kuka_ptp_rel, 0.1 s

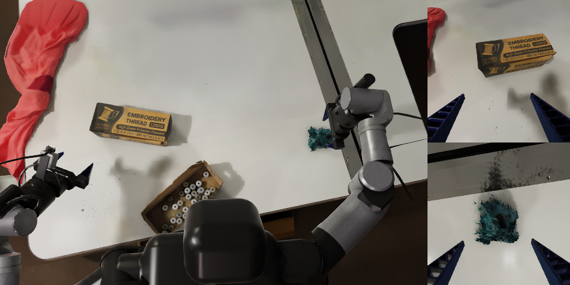R joints -76 -70 69 -47 -101 82 -7, 440 -455 75, 0 -1 -100, -100 -3 0, 103. L joints 46 67 57 -122 109 50 119, 339 417 222, 74 -31 -60, -39 -92 -1, 103. Camera 71 -1 1221, 29 -2 -96, -5 -100 1

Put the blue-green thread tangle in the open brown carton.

R: PTP_REL {A1 0.74, A2 0.66, A3 0.12, A4 0.42, A5 0.00, A6 -0.87, A7 -0.14}
R: GRIP(103.2)
